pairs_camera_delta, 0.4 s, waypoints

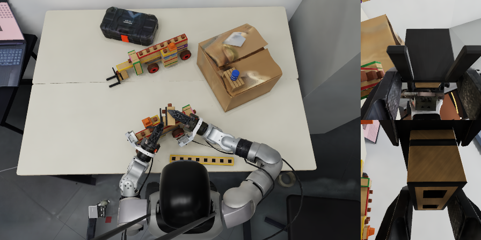R -33 -27 873, -88 -46 -9, 9 2 -100, 31. L -65 16 871, 47 -88 2, 9 3 -100, 51. Camera 1034, -1 -32 -95

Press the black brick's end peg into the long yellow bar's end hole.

R: position x=+0 y=-1 z=+0 rotation rx=+0.1 ry=+0.0 rz=+0.3 grip=-31 | L: position x=+1 y=+1 z=+0 rotation rx=+0.1 ry=+0.0 rz=+0.3 grip=+16
